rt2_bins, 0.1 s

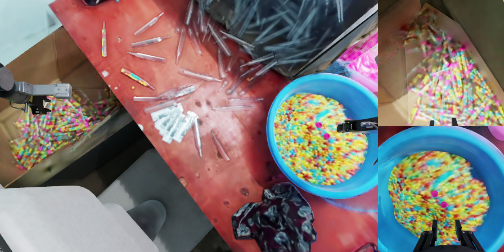R 577 -182 165, 7 7 -99, 67 -74 0, 29. L 32 532 -113, 4 5 -100, -65 -76 -6, 29. Camera 212 0 763, 15 15 -98, 72 -69 1

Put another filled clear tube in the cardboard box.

0 128 128 128 128 128 128 147 128 128 133 128 128 128 150
